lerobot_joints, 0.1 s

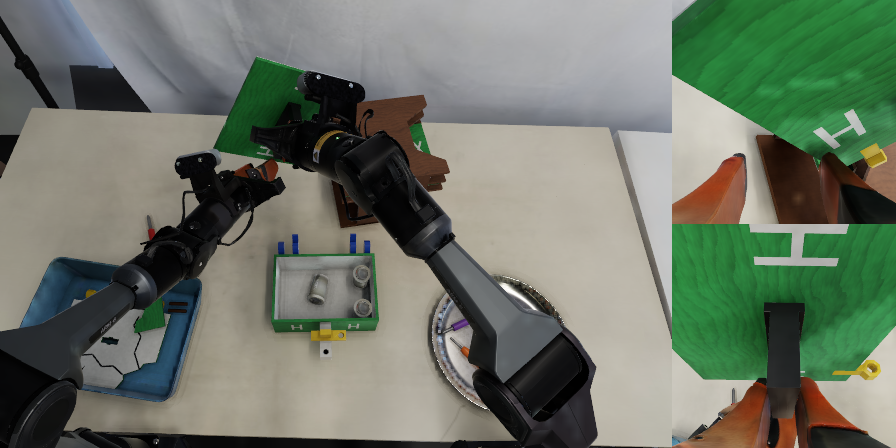R joints 35 110 -112 -2 46 41, 426 51 339, 64 46 -61, 17 -86 -47, 14. L joints -24 95 -53 2 -16 -37, 445 115 226, 87 -34 -36, -12 -85 51, 37. Camera 7 -12 878, 46 -1 -89, 3 -100 2
{"right_j1.pos": 35.4, "right_j2.pos": 110.1, "right_j3.pos": -112.3, "right_j4.pos": -1.6, "right_j5.pos": 46.3, "right_j6.pos": 41.4, "right_grip.pos": 14, "left_j1.pos": -24.1, "left_j2.pos": 94.9, "left_j3.pos": -52.8, "left_j4.pos": 1.7, "left_j5.pos": -15.7, "left_j6.pos": -36.5, "left_grip.pos": 37}

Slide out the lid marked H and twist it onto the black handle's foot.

{"right_j1.pos": 34.8, "right_j2.pos": 109.2, "right_j3.pos": -111.0, "right_j4.pos": -1.4, "right_j5.pos": 48.3, "right_j6.pos": 35.2, "right_grip.pos": 0, "left_j1.pos": -18.8, "left_j2.pos": 99.8, "left_j3.pos": -54.7, "left_j4.pos": 3.4, "left_j5.pos": -5.5, "left_j6.pos": -38.3, "left_grip.pos": 36}
